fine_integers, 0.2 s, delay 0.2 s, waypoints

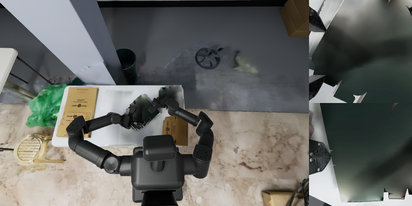R 512 33 73, 30 37 -88, 69 55 47, 0. L 311 180 61, 11 -22 -97, -31 -93 18, 84. Camera 64 12 1314, 33 0 -94, 0 -100 0
51238,3254,7315,12353,26629,7161,0,31122,18006,6129,28943,-4517,2139,8384

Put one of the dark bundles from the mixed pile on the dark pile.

50795,219,7542,12667,26762,7573,0,35477,13692,7229,28068,-5892,3257,8197
